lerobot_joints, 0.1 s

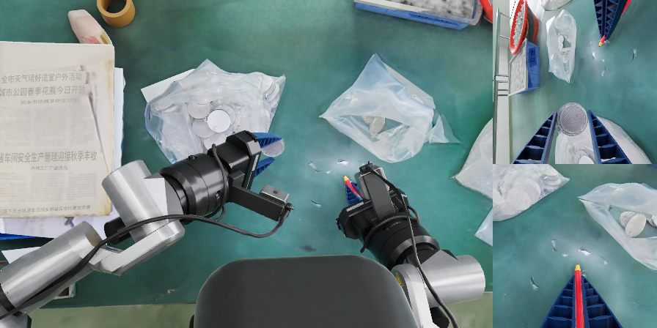R joints 25 -17 8 -122 154 -45 68, 293 -191 25, 62 26 -74, 39 -92 0, 7. L joints -23 36 -47 -117 -147 -43 -28, 351 -42 119, 41 -69 -60, -66 24 -71, 41. Camera 129 7 1117, 20 -1 -98, -4 -100 0
{"right_j1.pos": 25.2, "right_j2.pos": -17.3, "right_j3.pos": 7.5, "right_j4.pos": -121.6, "right_j5.pos": 154.0, "right_j6.pos": -45.0, "right_j7.pos": 68.1, "right_grip.pos": 7, "left_j1.pos": -22.9, "left_j2.pos": 36.4, "left_j3.pos": -47.2, "left_j4.pos": -116.6, "left_j5.pos": -147.3, "left_j6.pos": -43.2, "left_j7.pos": -28.0, "left_grip.pos": 40}

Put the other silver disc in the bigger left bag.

{"right_j1.pos": 25.2, "right_j2.pos": -17.3, "right_j3.pos": 7.5, "right_j4.pos": -121.6, "right_j5.pos": 154.0, "right_j6.pos": -45.0, "right_j7.pos": 68.1, "right_grip.pos": 0, "left_j1.pos": -21.7, "left_j2.pos": 36.7, "left_j3.pos": -43.3, "left_j4.pos": -116.5, "left_j5.pos": -143.7, "left_j6.pos": -45.5, "left_j7.pos": -33.3, "left_grip.pos": 29}
